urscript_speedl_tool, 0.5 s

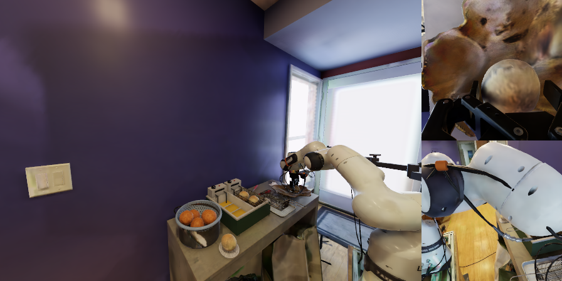R 749 595 1173, 14 99 1, -77 11 -63, 87. Camera 637, 0 12 99, 100 1 0

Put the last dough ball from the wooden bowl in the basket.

speedl(in_tool([0.000, -0.001, 0.000, 0.00, 0.00, 0.00]), a=5)
rq_move(1)
